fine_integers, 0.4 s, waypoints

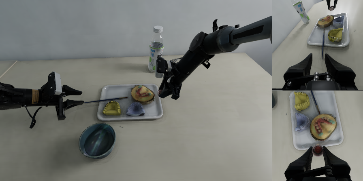R 382 -124 62, 6 44 -90, 99 -12 0, 30. L 369 207 56, 44 -73 -53, -89 -29 -34, 38. Camera -7 -18 464, 71 0 -71, -2 -100 -2
38176,-12449,6227,-20957,-18584,-4901,3046,36861,20710,5649,18841,-16667,13328,3794

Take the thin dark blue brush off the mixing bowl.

38166,-12449,6253,-20958,-18585,-4907,1956,36521,20658,6452,16546,-17871,14192,3816
